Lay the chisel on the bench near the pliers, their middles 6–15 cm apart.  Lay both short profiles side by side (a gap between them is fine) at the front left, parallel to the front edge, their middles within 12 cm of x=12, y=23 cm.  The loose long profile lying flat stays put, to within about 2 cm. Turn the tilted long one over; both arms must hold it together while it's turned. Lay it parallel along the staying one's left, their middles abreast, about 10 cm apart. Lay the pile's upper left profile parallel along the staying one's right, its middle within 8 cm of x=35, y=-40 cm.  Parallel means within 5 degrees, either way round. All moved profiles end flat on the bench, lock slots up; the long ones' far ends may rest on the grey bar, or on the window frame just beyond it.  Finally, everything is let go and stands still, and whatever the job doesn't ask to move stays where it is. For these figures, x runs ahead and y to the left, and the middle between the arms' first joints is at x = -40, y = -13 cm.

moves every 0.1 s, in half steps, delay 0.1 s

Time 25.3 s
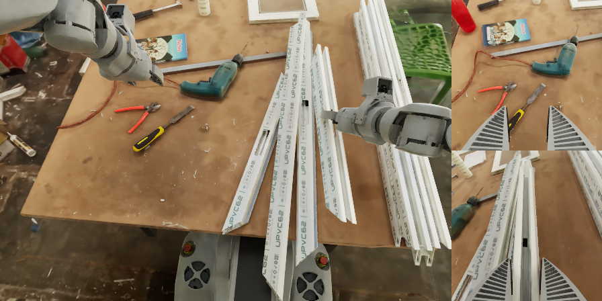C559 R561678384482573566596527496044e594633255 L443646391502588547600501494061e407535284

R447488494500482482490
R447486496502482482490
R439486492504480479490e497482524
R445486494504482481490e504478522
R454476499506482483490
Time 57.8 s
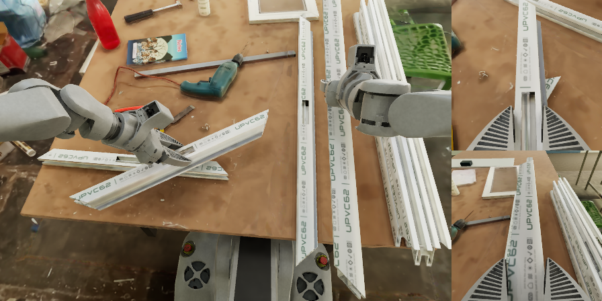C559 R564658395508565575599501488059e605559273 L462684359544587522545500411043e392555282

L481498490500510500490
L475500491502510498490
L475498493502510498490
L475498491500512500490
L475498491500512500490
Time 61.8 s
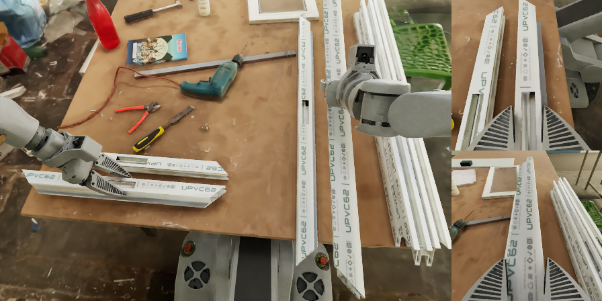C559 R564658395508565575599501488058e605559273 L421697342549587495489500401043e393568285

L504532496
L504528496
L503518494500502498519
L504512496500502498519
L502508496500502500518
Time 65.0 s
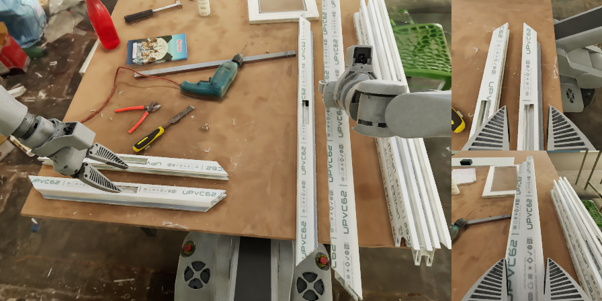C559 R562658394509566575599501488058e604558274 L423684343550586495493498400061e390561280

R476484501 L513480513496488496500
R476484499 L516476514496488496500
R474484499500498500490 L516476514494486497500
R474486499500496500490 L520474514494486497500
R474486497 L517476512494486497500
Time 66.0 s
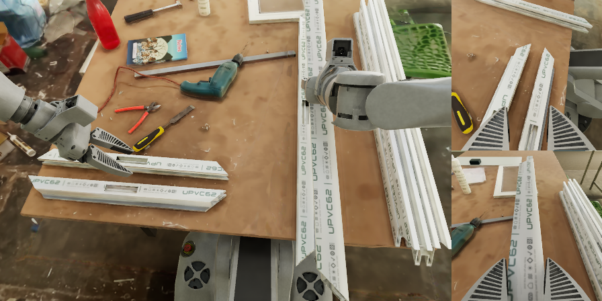C559 R551653393507567574600500491058e600555276 L430673348556583498516487402061e390555279

R474490497498498500490 L516476514496486496505
R471492495 L518474514496486496505
R469486495500496500490 L516474514495486494500
R470484497 L516474516495486494500
R470484497498498502490 L516476514496486496500
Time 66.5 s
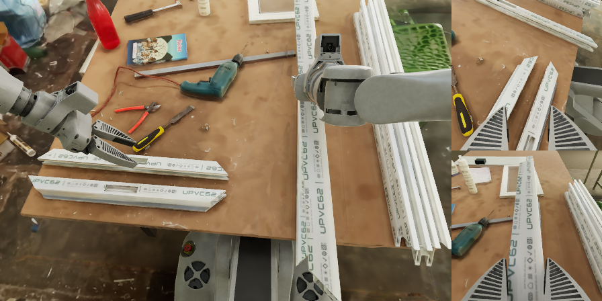C559 R544650392505567574600500493058e598554278 L434667352559581501528481406064e390553278

R469484495 L518476514496486496500
R472482497500498500490 L518474514495486494500
R470482497 L518474514495484494500
R468484497498496500490e479478506 L518474514495484494500
R470484497e478476504 L516474514497486494500
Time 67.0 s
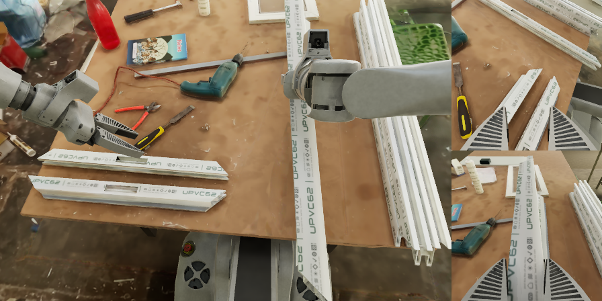C559 R537647391504568573600501494058e595553279 L438662355562578505540475412064e390550277

R474480499 L516476514497486494500
R474484497500498498490 L516476514495486494500
R470480497 L516476514495486494500
R470482499500496500490 L516476514497486494500
R472482499 L515476512497486494500
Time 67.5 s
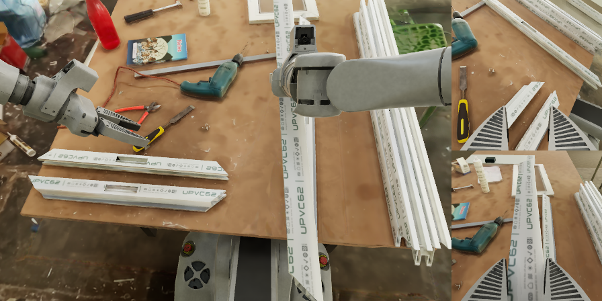C559 R530644390503569572600500496058e590549281 L442656358564576510549469418064e389549275

R470482497 L515476512495486494500
R470482497498498500490e478482504 L515476512495486492500
R470484497e478480502 L515478510495486492500
R470480499 L515480510495486492500
R472484497500496500490 L515480510497488494500
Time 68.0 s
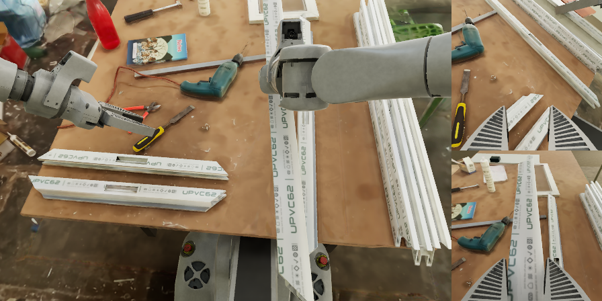C559 R524642389501570571600501497058e587547282 L445652361567573515556464426064e389548273

R472482499 L515482510497488494500
R470482497 L515480510495486492500e502490496
R468482497498498500490 L515482508495486490500e502492498
R470484497 L515478510495488492500
R474484497 L513480511495490492500
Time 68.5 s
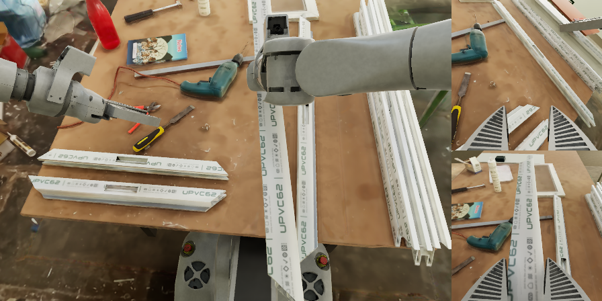C559 R516638388500571571600501499058e582546283 L449647363570569521562456435064e388546272

R471484495500496500490 L513486509495490492505
R469482495 L511488509495488490505
R470482497 L513490505495488490500
R470482497498498500490 L513490505495488490500
R472484497 L515488504495488490500
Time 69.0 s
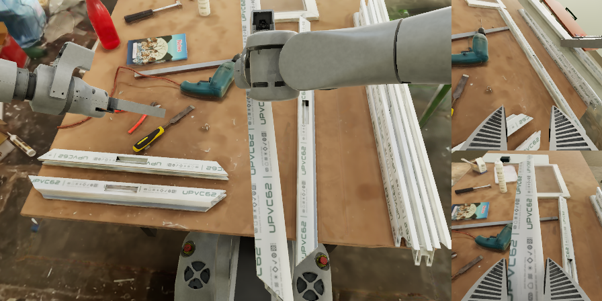C559 R510636387499571571600501501058e579545284 L452644365572565525565449443068e387547271

R472484497 L513488505495490490500
R471484495500498500490 L513490505495490488500e502498500
R469484495498496500490 L511492505493490489500
R471484495 L511486513497490490500
R472482497 L511488511497490490500
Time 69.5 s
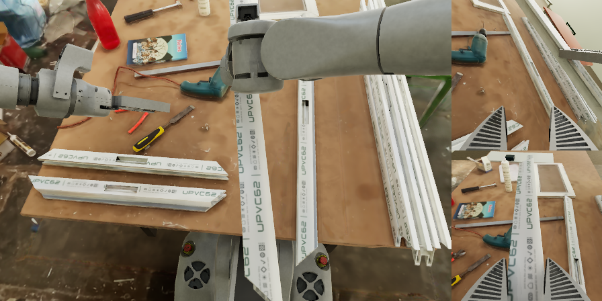C559 R504633386498572569600501503058e575544285 L455642366576559528564440453068e387547271

R482488498e494506505 L519492504490486481500
R492492499e500506502 L524492503487480473500
L520504502485480471500
L520504502485482469500
L520506502485482469500
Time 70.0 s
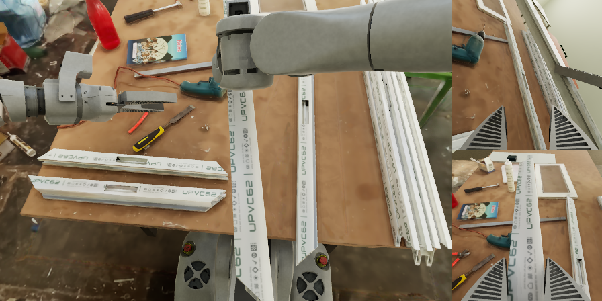C559 R500631386497572569600501503058e573544285 L460639368581548534558425467068e384552269

L518506500487482469500
L518508500487482469500
L518508500486480467500
L520510498486480467500
L518512498487480469500e496528504
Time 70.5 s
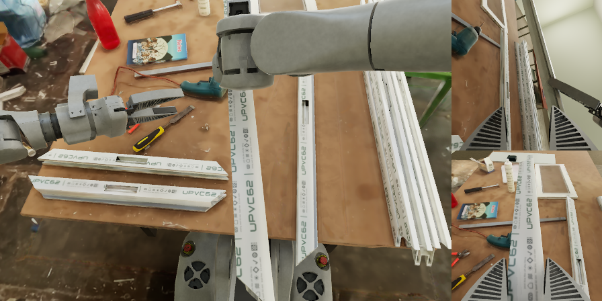C559 R500631386497572569600501503058e573544285 L467639368586526544535407487068e382561269

L518510500487482469500e501526508
L520502502491482469500
L520512498489480469500
L518514498487480469500
L520510498488482467500
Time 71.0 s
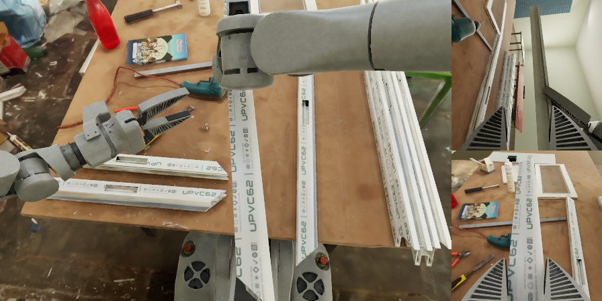C559 R500631386497572569600501503058e573544285 L472640368582507557507400502068e382568271

L522512496489482469500
L521520494489482469500
L522514496491480469500
L523520493489482469500
L523518493489482469500
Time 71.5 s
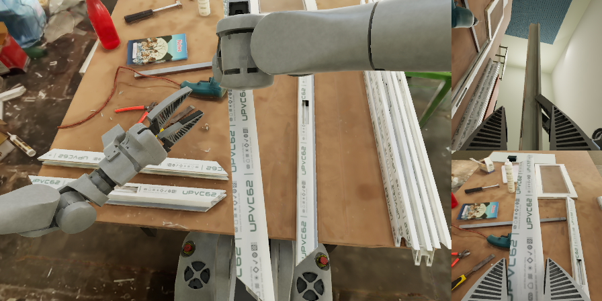C559 R500631386497572569600501503058e573544285 L476640369570488570476403508068e385578276

L525520491489482469500e499582490
L521530488489482469500
L506556483483480468500
L506564479480478466500e490660409
L506564479480474460500e507678395
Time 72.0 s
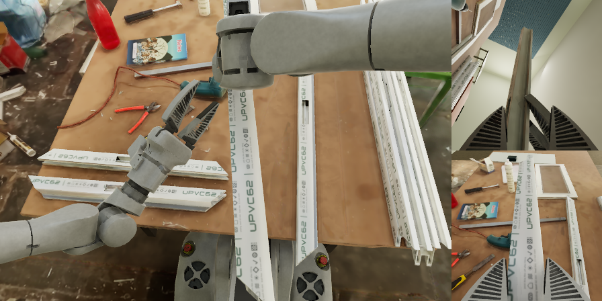C559 R500631386497572569600501503058e573544285 L483635371557474578451413506068e386596273

L506566477479470454500e526682403
L502566480478470448500e545678411
L502568482480472448500e560662423
L514564482483482456500e569628446
L531536489492492463500
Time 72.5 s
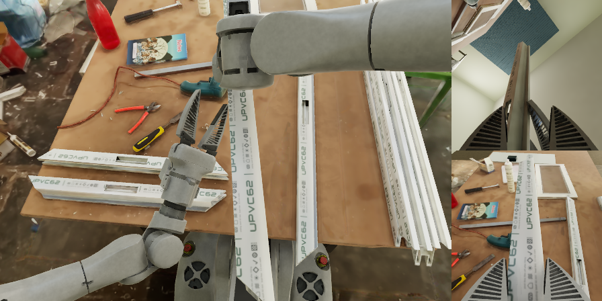C559 R500631386497572569600501503058e573544285 L486641370532465588424435502068e394626260

L532510499500496464500
L533502505503498468500e571564482
L523496504502500480500e547548471
L522512498498500480500
L522508500500500478500
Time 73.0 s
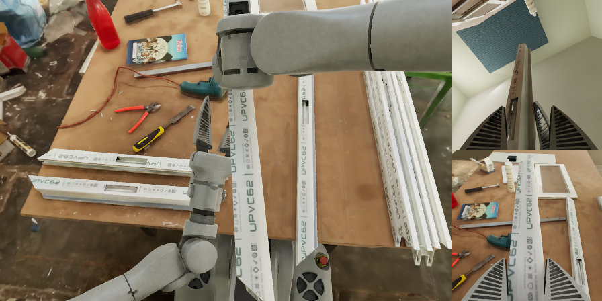C559 R500631386497572569600501503058e573544285 L492643370519459589410456499068e409642255

L521498504502500480500e553534484
L519494504502500482500e554534476
L522508498500500480500
L520506500500500482500
L517498504503500486500e547520487
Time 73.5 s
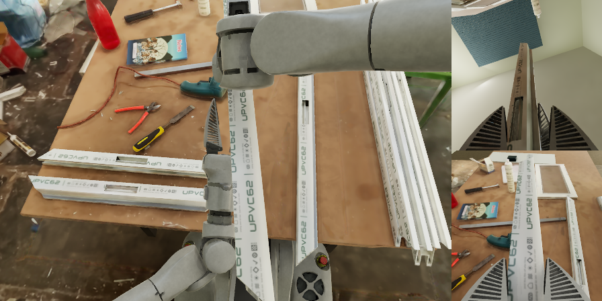C559 R500631386497572569600501503058e573544285 L496644371511456589404472498068e421649253

L515496504503500486500e548520481
L516506498499500486500
L514502501501500488500
L510498503503500490500
L512496503503500490500e541512486
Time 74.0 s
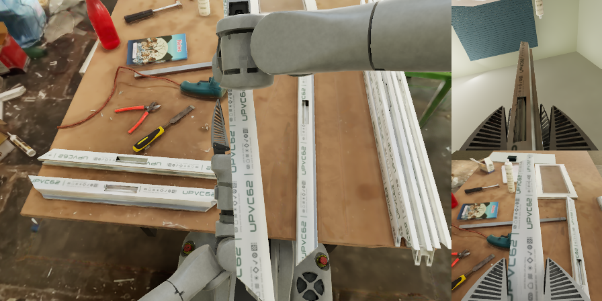C559 R500631386497572569600501503058e573544285 L498644372506454589402482497068e430652252

L510494503501500490500e542512479
L516506496499500488500
L514502499501500490500
L510496503501500490500
L510494503501500490500e536502498
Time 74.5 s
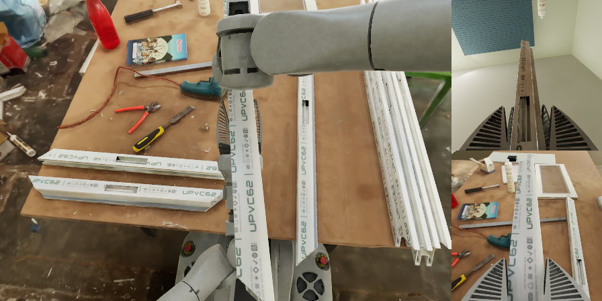C559 R500631386497572569600501503058e573544285 L500644372501453588400491496068e438653251

L511496505501500488500e540502498
L516502500501500488500
L512498501501500492500
L504496504
L502496502
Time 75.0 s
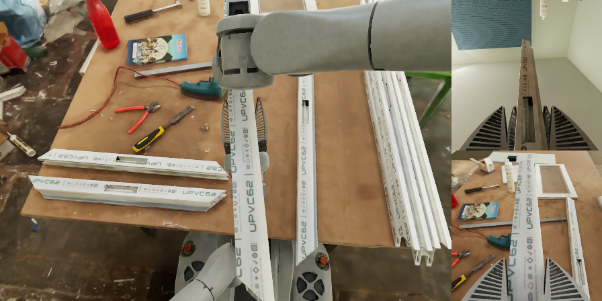C559 R500631386497572569600501503058e573544285 L502644373496452588400500496068e446653252

Le505502493
hold
L504500498
hold
hold
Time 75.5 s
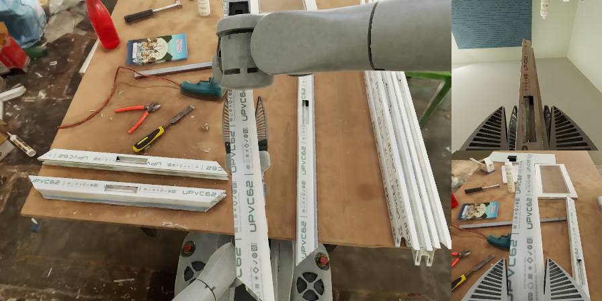C559 R500631386497572569600501503058e573544285 L503643373496452588400500496068e447653252

hold
L498488502504500502500
L500476504508502503500
L497468506508500503500
L495472507508500501500
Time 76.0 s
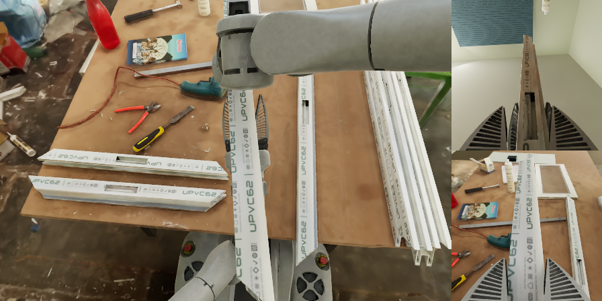C559 R500631386497572569600501503058e573544285 L503640373498449586400499497068e446652253

L497472506508500501500
L497468506508500503500e504498504
L497468506508500503500e504498504
L502474504508502501500
L502484504504500500460
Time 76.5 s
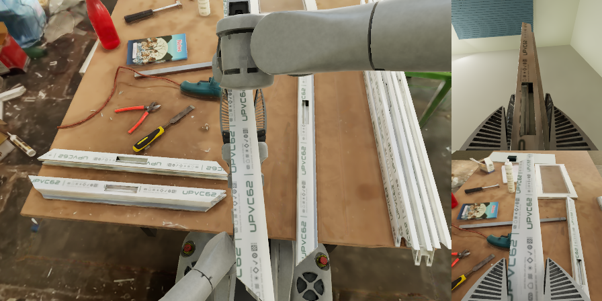C559 R500631386497572569600501503058e573544285 L502634374499444583400497497068e446652255

L498492502502500500460
L498496500500500500460
L498496500500500500460
L500496500500500500460
hold
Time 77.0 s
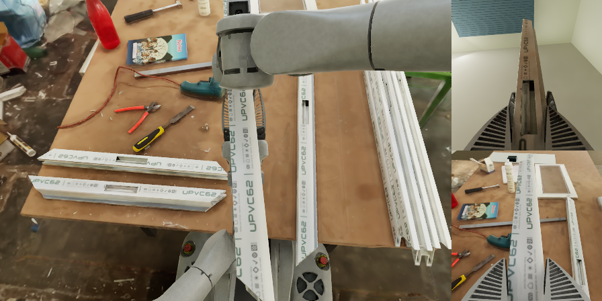C559 R500631386497572569600501503058e573544285 L503632375499442582400497497053e446651256

hold
R502500500499500506490 L500496500501500506490
R504500500499500510490 L502496500501502512490
R506500499498502518490 L502498500500504520490
R508500497499504524490 L502498500499504524490
R512500497497504530490 L504498498499504530490
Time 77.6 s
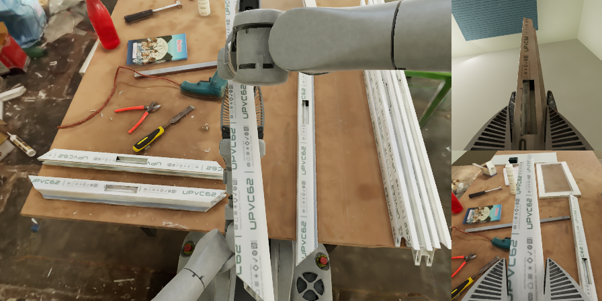C559 R501630386491572569599511502058e579546284 L503631375507443582401487499053e441652252

R512500497498506534490e577548484 L504498498498504534490
R512500497498506538490e580564481 L504500498498506538490e443506456
R515506494496506541490 L506502497498506540490
R515506494496506541490 L508502495498506540490
R512502495498506540490 L504500496498506540490
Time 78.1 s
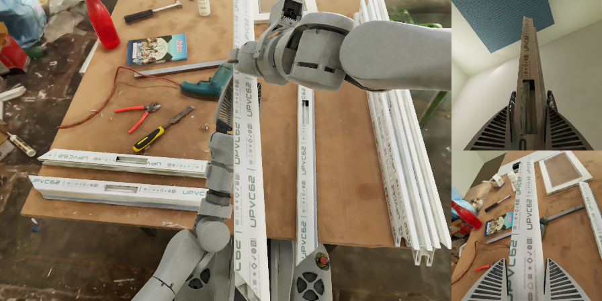C559 R504628386472566569591542497058e597557279 L505630375528449581410456504053e427653244

R512502495498508540490e561578465 L504498498500506540490
R514500495498508540490e556584462 L506498497500506538490
R517508494496508541490 L508502497498506540490
R514506495498506540490 L506500497498506540490
R512502495500506540490 L504498498500506540490
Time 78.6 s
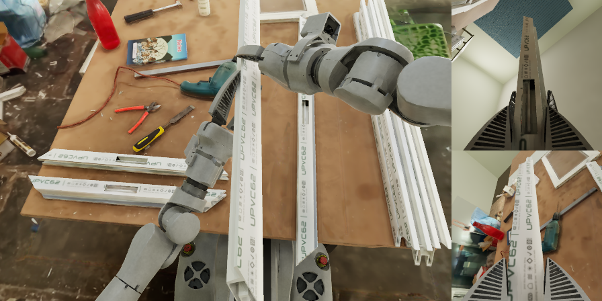C559 R507627386455553571571570492058e611572269 L507629374549463579431428509053e413649240

R514502495500506540490e532570456 L506498497502508540490
R512502495498508540490e526572457 L506496499502508540490
R516508496498508540490 L508500499500506540490e465476508
R514506497500508540490 L508498499500506540490e469476509
R512502497500508540490 L508496499502506540490
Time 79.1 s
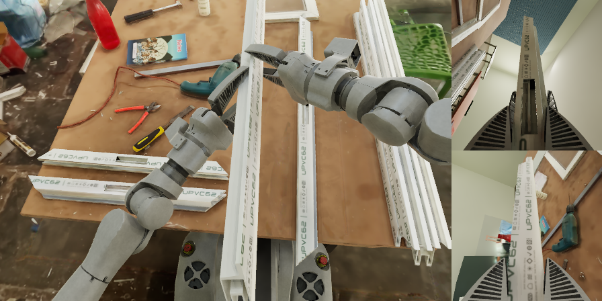C559 R510626386444536575544589490058e617586260 L508628374562481576458410511053e402643241

R512500497502506540490e507558467 L506494499502508540490
R512500497502506542490e503562468 L506492501502508540490
R514510495500508542490 L508498499502508540490
R512504495502508540490 L508496499502506540490
R510498497502508540490 L506490501504506540490
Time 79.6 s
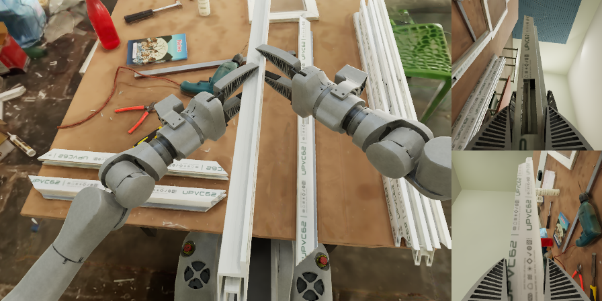C559 R513626385440512579506599490058e619600252 L510627374571506571497401511053e394633249

R510498497502506540490e488560481 L506490501504508540490
R508498497504506540490e482568482 L506490503504508540490e495464547
R512512495502508542490 L508500499504508540490e501466548
R510508495502508542490 L508498501504506540490
R508498497504508542490 L508488503506506540490
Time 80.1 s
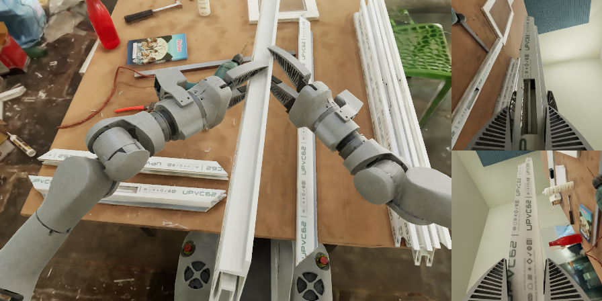C559 R517626385445489583471596494058e615613248 L512626374569528567532406507053e392623261

R508498497504508542490 L508488501506508540490
R505504493502506542490 L508492499504508540490
R505504493503506544490 L508494499504508540490e505422564
R507502493505508544504 L508492499506510540490e507414564
R503498494507508544500 L504486500506510540490
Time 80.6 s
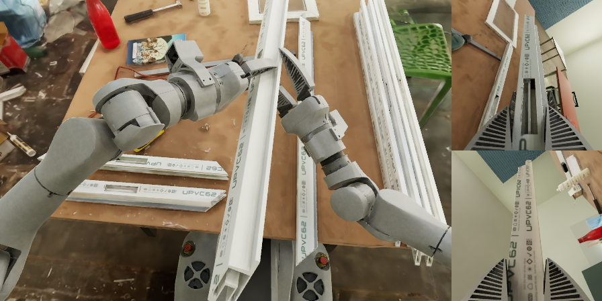C559 R520626385459468585440580501057e604631245 L515625374560548564563422500052e394608276

R504494496507508544500 L506486501506508540490
R504492498506506542490e414566485 L506482501508508539490e510326555
R500484496508506541490e408562484 L502472502508508537490e519326542
R495486492505504530504 L500474500505506526490
R497482494507502525500 L502472500506504521490
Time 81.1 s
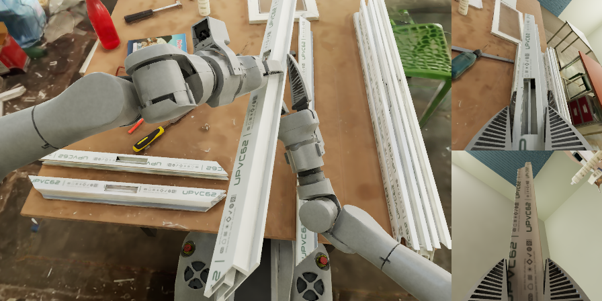C559 R522627385478454586418557509057e586645242 L516625374546563563584447492052e398576289

R506486495507504529500e427530492 L510486501507506523490
R502486496507504529500e418532487 L506480501505506524490
R499492494505504530500 L506484499505504526490e549394507
R501490494507506531500 L508486499505506528490e559392504
R504482496509506529500e418512501 L510478501507506523490
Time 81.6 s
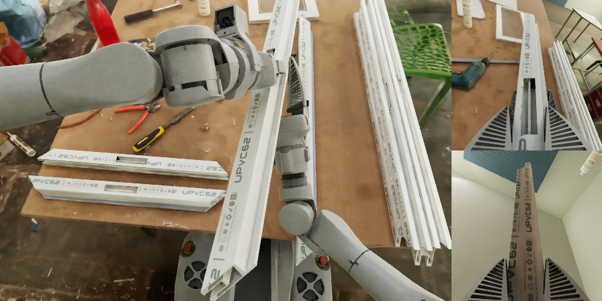C559 R523627384492448585408538514057e570651241 L517624374534569564593467486052e407554293

R504478498509504529500e410508502 L510478501508506523490
R499496494506504534500 L506494497505504528490e573414490
R499492494505504526500 L506490497505504524490e565424487
R504482498507504523500 L510482501506504521490
R504484500509504525500e418482519 L510486503507506523490
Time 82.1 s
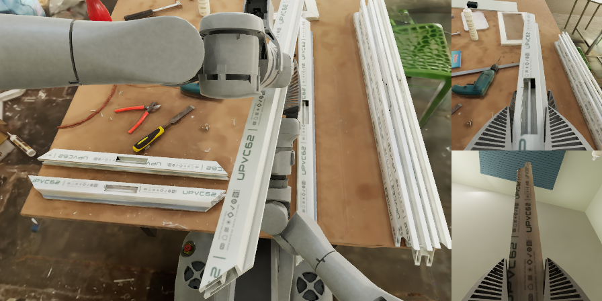C559 R524626384507444582404517520057e553652243 L518623373523572565597486481052e421536292

R500488500507504525500e413478517 L506490503506506521490
R491498495505502524500 L500498500504504520490e556456482
R496494496503502514500 L502498500503502510490e539468486
R498486500503500506500 L504490502
R498488498 L502494502
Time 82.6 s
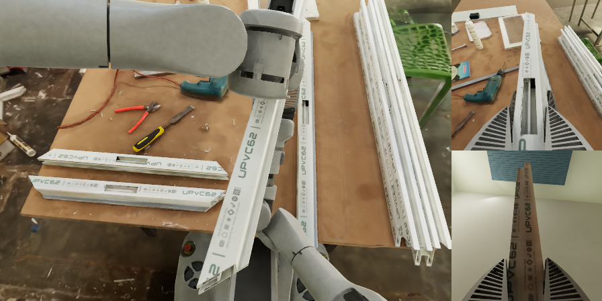C559 R525626384519443580403501524057e539648247 L520621373514573567597503476052e433526289

R498492498 L502498502
R498494498
R498494498
R498492498
R498494498
R498494498
R498494498
R498494498
R498494498
R498494498
R498494498
R498494498502500502519
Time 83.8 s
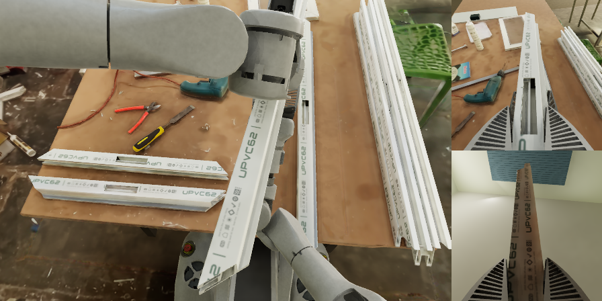C559 R525625384520443580403500524056e539648247 L520621373514572568597503476052e433526289

R498494498502500502519
R498498500500500500511
hold
R500506502
R500506502
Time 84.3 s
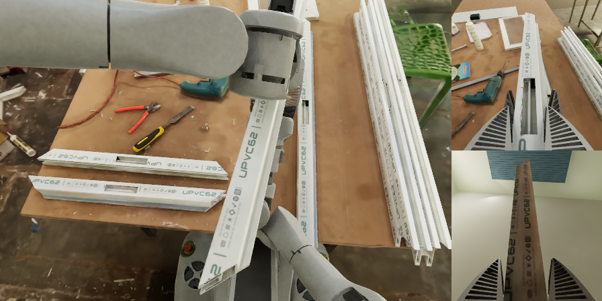C559 R525623383520442579403499524073e539647247 L520621373514572568597503476052e433526289

R500516498492500501500
R499526492486500503500
R505536489484500504500 Le522474482
R505530491486500503500e479512452 Le528466475
R511528493486502501500e476510446 L505482506
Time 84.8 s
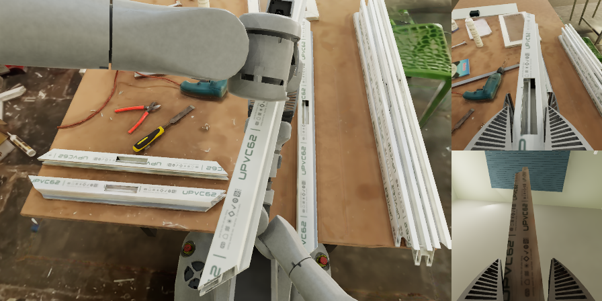C559 R524627383520448583403500523073e540651239 L520623373514573567597503477052e435524287

R501534486484500500500 L500494504
R507534487482500498500 L494502501e522476482
R513536489482500498500 L496504500e526472477
R511526491488500497500e483504458 L502492502
R521514494493500489500e492504465
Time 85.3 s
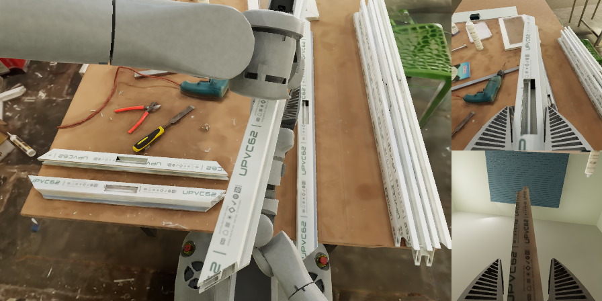C559 R524633380519459589403504522073e538654228 L520621373514572568597503476052e438520284

R521508494494498481500 L496504500
R532506495493498477500 Le519484486
R524504495494498485500 Le519484486
R524502495496498484500 L502494502
R528502495496498478500e520506478
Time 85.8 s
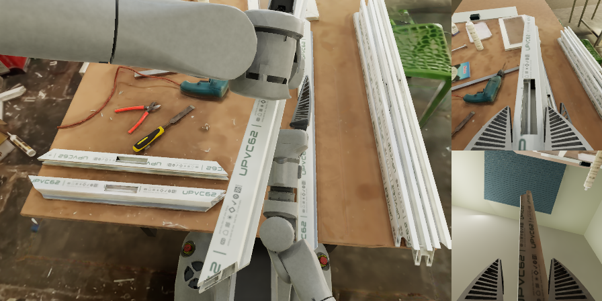C559 R529635379511462592404520519073e542656220 L520621373514572568597503476052e440518282

R534502494495498472500e526506475
R519504494496498484500
R522504496496498484500
R528502497496498478500
R534500496495498472500
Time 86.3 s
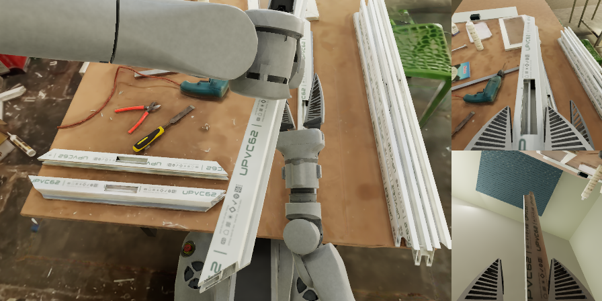C559 R535635379502464593409537516073e549657216 L520621373514572568597503477052e440518282

R522500496498498482500
R522502496498498484500
R526500495496496478500
R534500496495498474500 Le508494495
R522500496498498482500 Le510494495
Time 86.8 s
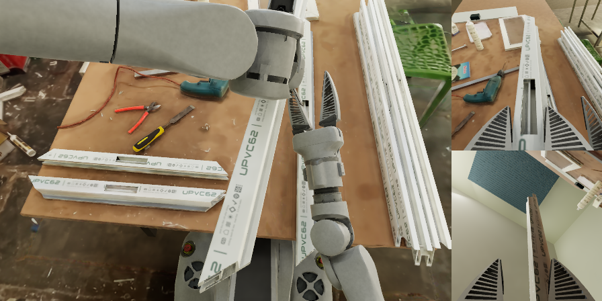C559 R541635378493467594417554512073e558658213 L520621373514572568597503477051e441517282

R520502498498498482500
R526502499497498476500e530498495
R532502501497496472500e536496496
R518502500498498484500
R516500502498498484496
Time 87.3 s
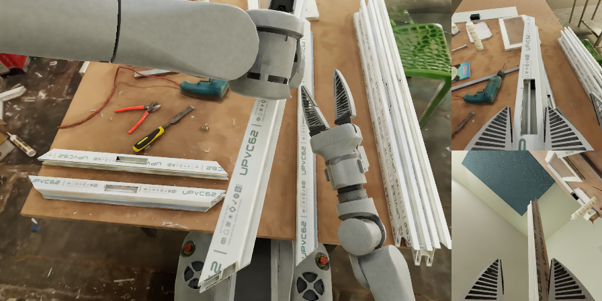C559 R547635378485471595427568509073e566657212 L520621373514572568597503477051e441517281

R523502506498496478500
R533502509497496474500
R519498506500496484500
R519498508500496484495
R523500512500496478495
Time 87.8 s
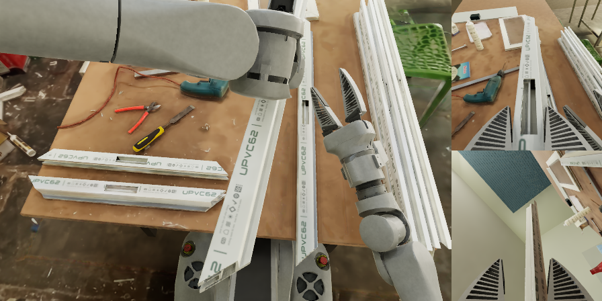C559 R551637379478476595438578506070e574655212 L520621373514572568597503477051e441517281

R528500515499496476500
R521500512500496482500
R523498512500496482495
R526500513500496478495
R528500515501496476500
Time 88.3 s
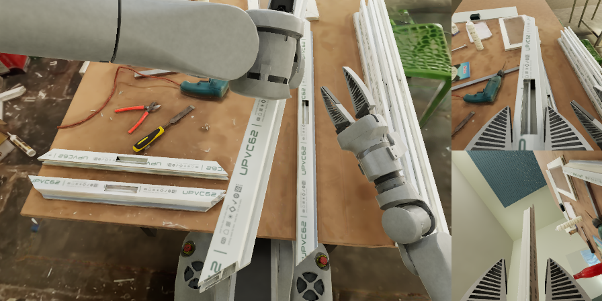C559 R557639382471483594453588502061e583652216 L520621373514572568597503477051e442517281

R521498512500496480500
R523498512500496480494 L501508506
R526500513500494478494 L501516510500498500490
R530500515499494476500 L501522512
R526496513500496482500 L501518508502498502490
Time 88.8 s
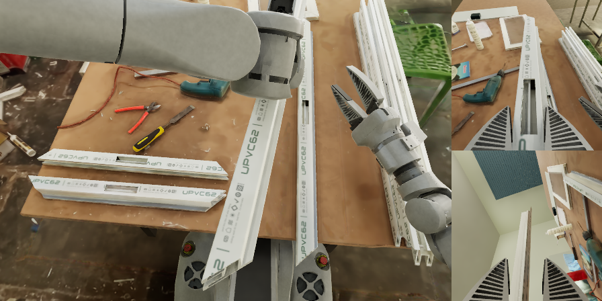C559 R561641384465489593468595499053e590649220 L520622374514572568597502477051e442517282

R524496514500498482495 L503520508
R526500513500496478495 L503522510502500500490
R528500513499494476500 L501524512502500500490
R521500512500496480500 L503518508
R517502510498496482495 L505520510502498500490
